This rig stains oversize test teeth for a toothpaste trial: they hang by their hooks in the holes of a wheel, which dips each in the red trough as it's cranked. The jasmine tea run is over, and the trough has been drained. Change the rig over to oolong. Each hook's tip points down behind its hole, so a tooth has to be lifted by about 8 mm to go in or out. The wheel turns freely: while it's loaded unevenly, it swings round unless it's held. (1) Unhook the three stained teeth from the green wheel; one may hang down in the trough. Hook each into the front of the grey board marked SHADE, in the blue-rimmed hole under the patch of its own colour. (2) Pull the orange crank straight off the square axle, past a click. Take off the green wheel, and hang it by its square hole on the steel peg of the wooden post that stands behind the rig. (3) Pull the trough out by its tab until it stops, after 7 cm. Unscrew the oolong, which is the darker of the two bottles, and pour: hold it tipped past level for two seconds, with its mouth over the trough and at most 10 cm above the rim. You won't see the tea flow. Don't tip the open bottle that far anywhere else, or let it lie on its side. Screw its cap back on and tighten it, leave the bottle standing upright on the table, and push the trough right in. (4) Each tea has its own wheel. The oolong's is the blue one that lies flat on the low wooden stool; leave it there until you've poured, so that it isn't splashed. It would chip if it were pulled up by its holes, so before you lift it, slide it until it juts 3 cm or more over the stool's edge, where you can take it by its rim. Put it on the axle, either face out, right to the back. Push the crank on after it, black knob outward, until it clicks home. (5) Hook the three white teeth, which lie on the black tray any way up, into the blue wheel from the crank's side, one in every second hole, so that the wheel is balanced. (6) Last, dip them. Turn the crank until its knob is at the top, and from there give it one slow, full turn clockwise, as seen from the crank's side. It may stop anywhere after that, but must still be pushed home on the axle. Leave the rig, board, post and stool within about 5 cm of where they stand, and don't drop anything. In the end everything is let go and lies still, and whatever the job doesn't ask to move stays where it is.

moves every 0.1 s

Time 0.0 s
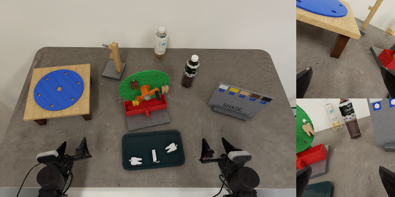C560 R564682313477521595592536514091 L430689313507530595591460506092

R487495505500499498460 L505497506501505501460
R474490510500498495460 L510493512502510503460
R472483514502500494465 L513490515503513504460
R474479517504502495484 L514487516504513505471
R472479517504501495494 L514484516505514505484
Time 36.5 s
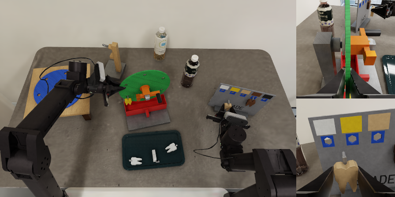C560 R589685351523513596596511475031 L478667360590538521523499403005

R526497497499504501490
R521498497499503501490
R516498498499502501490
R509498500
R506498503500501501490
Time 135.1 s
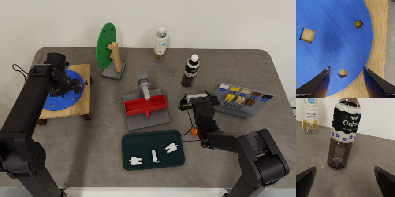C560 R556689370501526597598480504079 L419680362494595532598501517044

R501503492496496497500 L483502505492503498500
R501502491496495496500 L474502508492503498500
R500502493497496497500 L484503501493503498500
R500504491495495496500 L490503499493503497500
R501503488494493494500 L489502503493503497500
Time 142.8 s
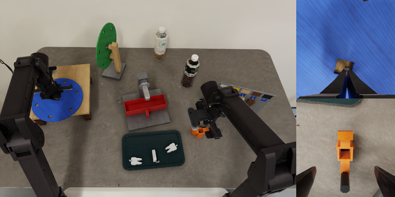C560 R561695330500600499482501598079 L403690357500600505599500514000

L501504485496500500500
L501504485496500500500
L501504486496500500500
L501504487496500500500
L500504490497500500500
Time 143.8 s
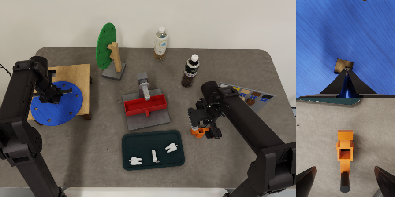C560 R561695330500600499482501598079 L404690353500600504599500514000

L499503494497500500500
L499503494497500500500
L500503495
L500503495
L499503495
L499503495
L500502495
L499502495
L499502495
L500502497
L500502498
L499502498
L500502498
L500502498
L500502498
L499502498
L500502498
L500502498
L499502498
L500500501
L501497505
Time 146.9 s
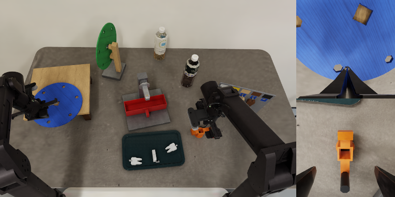C560 R561695330500600499482501598079 L401683332516598510594481530000

L497490495517494493500
L497491498517495494500
L497491500517495494500
L497490500517494493500
L496490502517494493500
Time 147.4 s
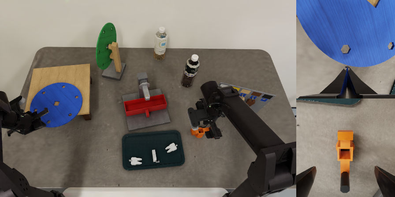C560 R561695330500600499482501598079 L400684324527593527585464538000

L496491503518493493500
L496491504518493492500
L496490505519493492500
L495490507519492492500
L495490508519492492500
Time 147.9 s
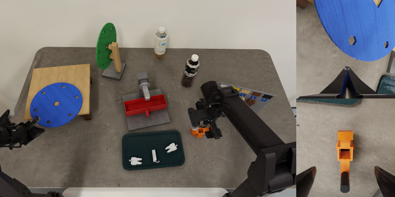C560 R561695330500600499482501598079 L400685320537581546571444543000

L495491509520491492500
L494491509520490492500
L494490510521490491500
L493490511521490491500
L493489512521490492500
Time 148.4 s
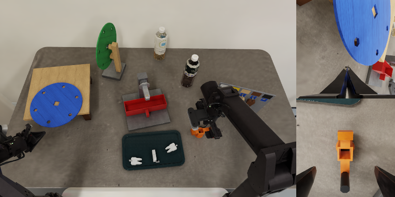C560 R561695330500600499482501598079 L400688319540561568547422542000

L493489513520490492500
L493488513519491493500
L493488512518491494500
L493487511518492495500
L492487510518492495500
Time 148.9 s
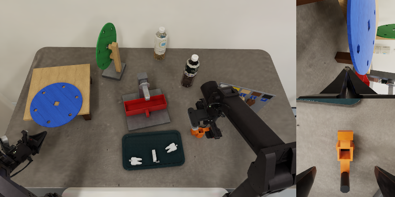C560 R561695330500600499482501598079 L399690321536542583526410535000

L492485509516494498500
L493484509514496500500
L494484508513497501500
L495485507512497501500
L495484506512497501500
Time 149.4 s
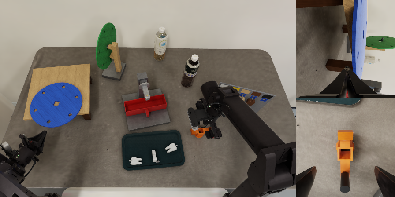C560 R561695330500600499482501598079 L398691322529527592511404525000

L496485506512498501500
L497484506512498501500
L498484506512498502500
L498484506512498503500
L497484505511498503500
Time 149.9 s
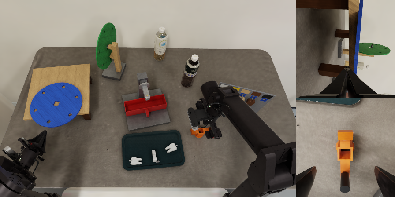C560 R561695330500600499482501598079 L398692322524517596499401517000

L497484505511497503500
L498485504511497502500
L498484504510499505500
L499482503508500507500
L500485503506501507500
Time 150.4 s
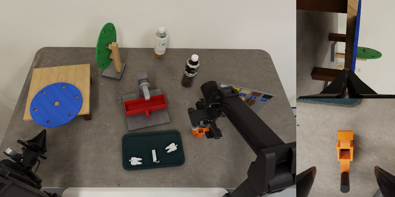C560 R561695330500600499482501598079 L397691323520509597494401511000

L500487502505502507500
L500488502504502507500
L501488502504502507500
L502492501503502505500
L501495501502501503500
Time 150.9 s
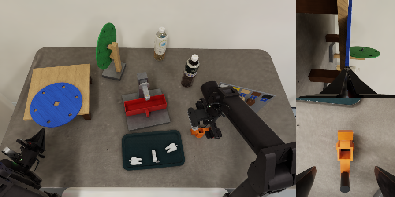C560 R561695330500600499482501598079 L397689324520508598498400508000

L501497501
hold
hold
hold
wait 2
R500512500500500500465 L499500500500500501530
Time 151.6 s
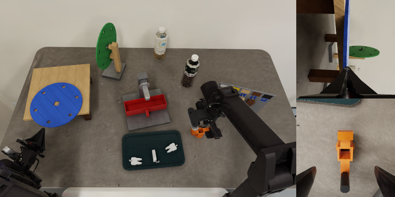C560 R561695330500600499482501598079 L397688324521507598500400507000

R500524500500500500464 L499500500500500500530
R500519501500500500478 L500500500500500500521
R500517502 L502501507
R501517502 L503502512
R501515501 L501501511
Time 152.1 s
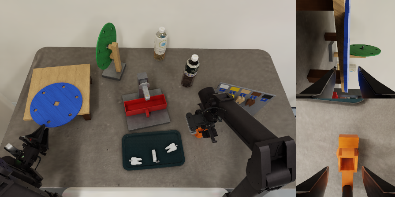C560 R561704329500600498482502598045 L398688326522507597501400507030

R501513502 L500501510
R501512502 L500501511500499501500
R501512501 L500501511
R500508502 L499502508
R500507502 L499502503
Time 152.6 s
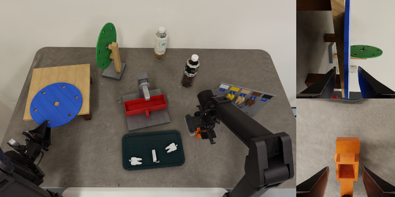C560 R561709329500600499482501598045 L399689331522507597501400507030

R500508501
R500509500
R500509500
R500506500
R500503500
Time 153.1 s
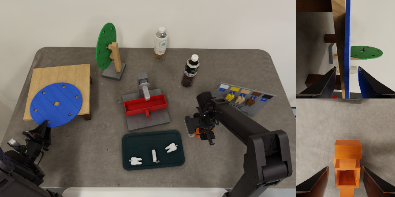C560 R561712329500600499482501598045 L399689331522507597501400507030

R500502501
hold
hold
hold
hold
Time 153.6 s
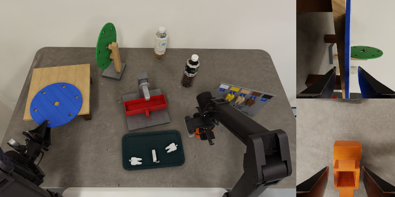C560 R561713329500600499482501598045 L399689331521507597502400507030

R500500500500500501473 L500500500500500500471
R500500500500500501473 L499500500500500500471
R500500500500500500486 L499500500500500500484
R500500499500500500490 L500500500500500500495
R500500499500500500490 L500500500500500500495
R500500500500500500490 L500500500500500500495
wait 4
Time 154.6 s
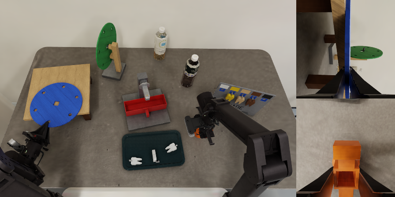C560 R561713330499600499482501598029 L399689331521507597502400507006

R499488500 L503487500501501501495
R499477500 L506473499502503502495
R498475500504498499490 L519473497505507506496
R497480500507496497490 L530478495508511510496
R499489500505497497490 L524486496507509508496
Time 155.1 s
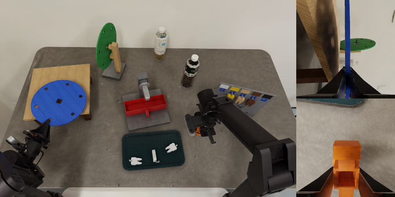C560 R560705330500600504480496598029 L404681330526504596508400502005

R499489502509495496490 L524483496510509510496
R498486504514492494490 L528481496511509512496
R495483507518490493490 L535476495513512515496
R496485509520491493490 L535477494513513515496
R497487509519491494490 L534478493513512515496
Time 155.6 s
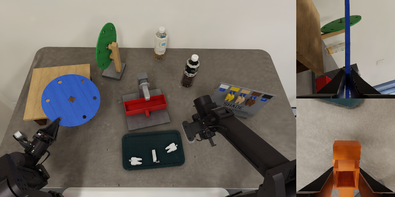C560 R558699330506596527465477591029 L419671327544494589526405481005

R496487510518492494490 L534479493514512515496
R496486510518492494490 L535479493514512514496
R496485509518492494490 L534480494513512514496
R496485509519492494490 L533481494513511514496
R495484510519492494490 L531482495512511513496
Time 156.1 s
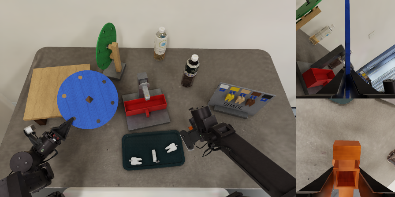C560 R555694332508586551450459576029 L436662324563489577540419456005

R495484510519492494490 L530485497512510513496
R495483510519493495490 L530488499512510513496
R495482510520493495490 L530491501512510513496
R495481510520493495490 L530493503513510513496
R495480510520493495490 L529496505513510513496
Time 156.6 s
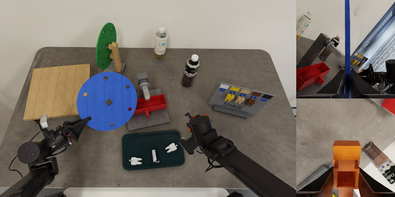C560 R552690334505569572436447555029 L451659323579491561543438434005

R495480510520493495490 L529498507514509514496
R495479510520493495490 L529501509514509514496
R495478509520493495490 L529504510514509514496
R494478509520493496490 L529508511514509514496
R495478508520493496490 L529509512514510514496
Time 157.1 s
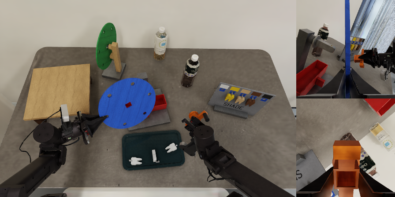C560 R550685336498548587425442531029 L466661326590498544540463416005

R495476508521493496490 L529510512514510513496
R495475508521493496490 L529510511515510513496
R494475508521492497490 L529510511515511513496
R495476507520492497490 L527509510514510513496
R497480505514496499490 L518506506509507509496
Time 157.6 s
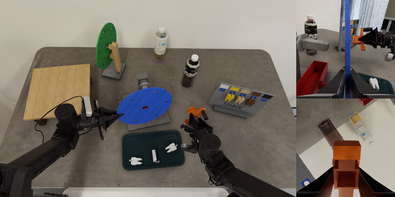C560 R547679338489526596418444505029 L479667331595510529530487406005

R497480504514496499490 L514505507508506507496
R497482504514496498490 L513503510507506506496
R497482503514496499490 L513502510507506505496
R498481503513497500490 L507500509504504503496
R500484502511498500490 L502498509503502501496
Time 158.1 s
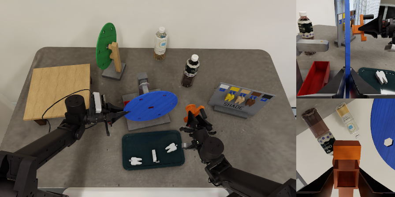C560 R545676339482513598415447492029 L483670335596516524525497403005

R500485502509498500490 L500496508
R500486502508498500490 L499496507
R500487501508499501490 L500495506
R501488501508499501490 L500495506
R501488501507499501490 L500495505
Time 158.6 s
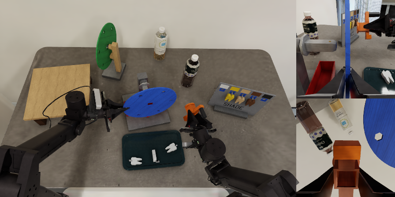C560 R544674339478505597415451483029 L482671340595516525526499403005

R501489501506500501490 L501495502
R502490500504501501490 L502495499
R503491500503501502490 L502495498
R503493500503501502490 L502495498
R502495500 L502494498
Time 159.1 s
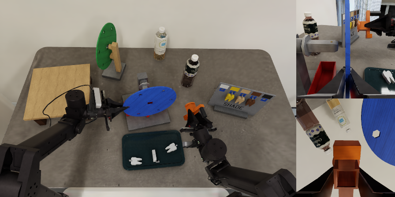C560 R544673340477502597415451481029 L482670340596516524525499403005

R502494500 L501496498
R501495500 L501498499
R501498500
hold
hold
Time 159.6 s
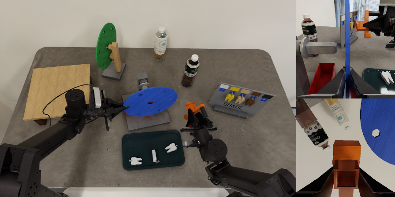C560 R544671339477500597415450480029 L482670340596515523523499403005

hold
hold
L498501502
L495502505
L493504506
L493505507
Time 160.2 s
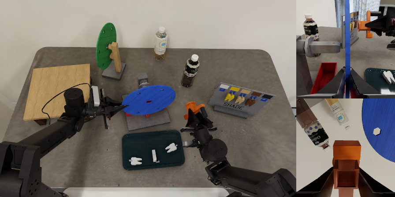C560 R545672339477500597415450480029 L481670342596515523524499403005

L496504503
L499502501
L499501503
L498502507
L497502508
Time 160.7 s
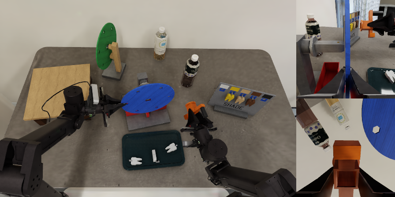C560 R545672340477500597415450480029 L480670344596514523523499403005

L498502507
L499502505
L498502506
L497501507
L497501507
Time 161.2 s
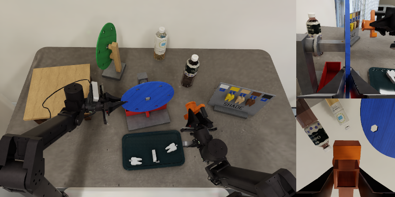C560 R545672340477500597415450480029 L480671346597514521522498402005

L498501506
L498501505
L498500505501498502496
L498501505501498502496
L498501505501497501496
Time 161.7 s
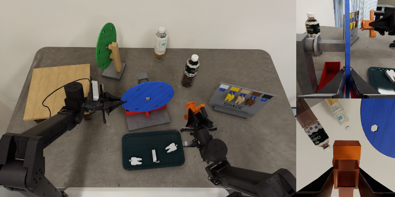C560 R545672340477500597415450480029 L480670347597515521521498402005

L498501504501497501496
L499501502
hold
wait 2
R485500498 L500500500
R470500495 L500499501499500502496
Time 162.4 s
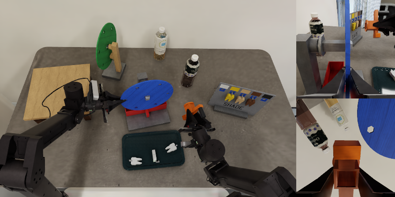C560 R543672339477501597415450481029 L479670348596515523523499403005

R463498494 L500499502499500503496
R465497494 L500499503499500503496
R465498495 L501499503499500503496
R467498495 L501499503
R466498494 L501499503500500503496
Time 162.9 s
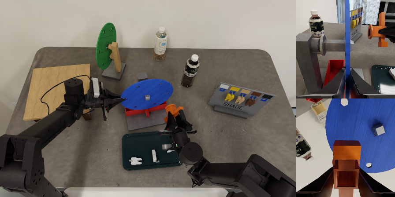C560 R523672336476501597416450480029 L479670349595520522523498403005

R465499494 L501498503500500503496
R466499494 L501498502500500503496
R466499497 L501497503500500503496
R464499500 L501497504499500504496
R477501501 L501498502
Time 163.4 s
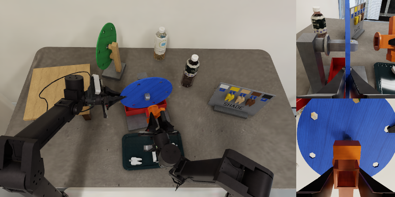C560 R506671335477499597416450480029 L479668351594525523524499403005

R489503511 L501498501499501502496
R494502522 L501497502500501503496
R495502516 L501497503499500504496
R495502504 L502497503499500504496
R496502500 L502497503499501504496
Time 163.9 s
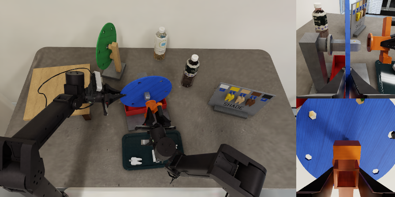C560 R505671340479500598415450482029 L479667352592531523525499403005

R497502500 L502496503499501504496
R497502500 L502496503499501505496
R497502499 L502495503498501506496
R497501500 L503493506497501510496
L503491508497501513496
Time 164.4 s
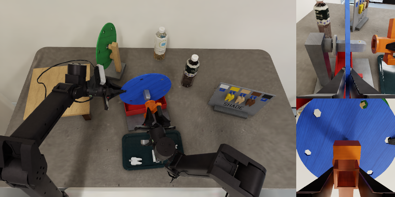C560 R504672341478500598415451481029 L479664356588543522525499403005

L503494504498501509496
L503496503498501507496
L503495505497501507496
L503495506497501507496
L503496503497501506496
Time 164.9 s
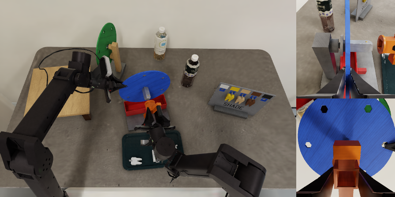C560 R504672341478500597415451481029 L480661359581555521525500403005

L502498503498501503496
L501499504
L500500506
L500500505
L501500504
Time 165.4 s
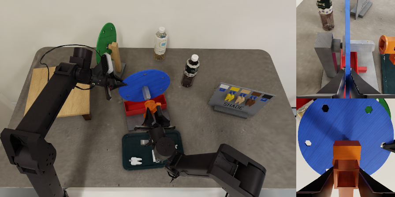C560 R504672340478500597415451481029 L480661360580557519524498403005

L501500503
L501500503
L501499503
L501500503
L501500503
L501499503
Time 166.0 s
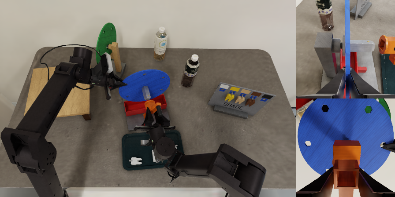C560 R504672340478500597415451481029 L480661360580557518524498403005

L501499503
L500499503
L500499503
L500499502
L500499502
L500500502
L500500502
L500500502
L500500502
R498501503 L499500502
R496502507 L499500502
R498502506
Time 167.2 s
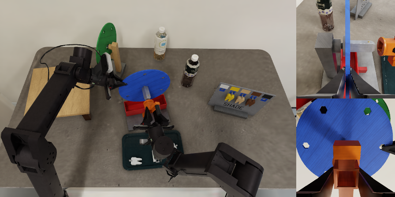C560 R503672342477500597415451480029 L480661361580557518524498403005

R500501503
R500500505
R500500508
R500500510
R499500510
